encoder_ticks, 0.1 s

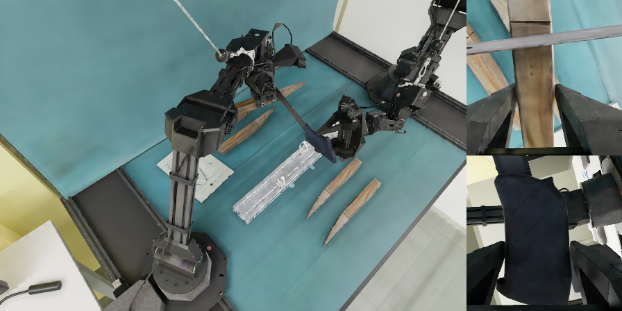R joints 17 14 36 50 -60 77, -13 34 188, 41 91 -2, -26 10 -96, 47. L joints 27 25 -19 -4 82 51, 212 29 154, -4 -6 -100, -92 39 2, 27. Camera -211 496 792, 42 -37 -83, -66 -75 0
2245,2212,2456,2614,1361,2928,47,2357,2334,1835,2004,2979,2625,27

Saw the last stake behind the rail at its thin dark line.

2238,2229,2465,2613,1355,2938,3,2367,2317,1853,1991,2966,2631,0
